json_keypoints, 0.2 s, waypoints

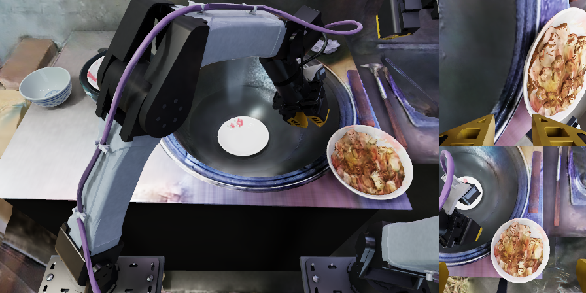R 273 -273 321, 49 0 -87, 2 -100 1, 93. L 302 -175 88, -15 -54 -83, -35 -75 56, 24. Camera -105 13 559, 59 2 -81, 1 -100 -2
{"right": {"points": [214.9, -272.8, 425.8, 271.8, -216.1, 320.2, 274.6, -329.0, 321.5]}, "left": {"points": [319.9, -110.1, 187.7, 294.6, -191.8, 100.7, 310.1, -158.4, 76.1]}}

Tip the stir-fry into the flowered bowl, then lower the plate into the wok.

{"left": {"points": [317.5, -122.7, 180.1, 284.8, -203.6, 94.9, 299.7, -170.8, 69.4]}}
